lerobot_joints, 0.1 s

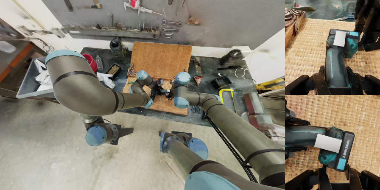R joints 87 -96 136 -130 -95 174, 354 -211 70, -1 -8 -100, 7 -99 8, 41. L joints 42 -63 122 -179 -115 -146, 419 -128 55, -1 -62 -78, -100 -1 2, 52. Camera 84 -10 765, 37 9 -92, 11 -99 -5
{"right_j1.pos": 87.2, "right_j2.pos": -95.8, "right_j3.pos": 136.5, "right_j4.pos": -130.3, "right_j5.pos": -94.7, "right_j6.pos": 173.5, "right_grip.pos": 47, "left_j1.pos": 42.1, "left_j2.pos": -63.4, "left_j3.pos": 122.0, "left_j4.pos": -179.5, "left_j5.pos": -114.5, "left_j6.pos": -145.6, "left_grip.pos": 59}

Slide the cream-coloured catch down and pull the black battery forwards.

{"right_j1.pos": 87.2, "right_j2.pos": -95.7, "right_j3.pos": 136.5, "right_j4.pos": -130.3, "right_j5.pos": -94.6, "right_j6.pos": 173.4, "right_grip.pos": 1, "left_j1.pos": 42.1, "left_j2.pos": -63.4, "left_j3.pos": 122.0, "left_j4.pos": -179.5, "left_j5.pos": -114.5, "left_j6.pos": -145.6, "left_grip.pos": 14}
